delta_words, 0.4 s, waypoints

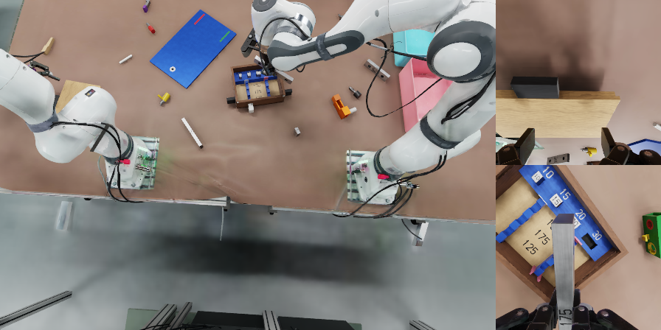R 111 886 586, 18 98 4, 50 -13 85, 14. L -806 945 543, 69 72 -11, 15 1 99, 73. Camera 1035, 0 98 22, 100 0 0

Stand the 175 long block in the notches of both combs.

R left 25 down 4 away 5 tipnear 1 ccw 11 tipright 2 close 14 L left 70 down 3 near 19 cw 2 tipright 1 open 1
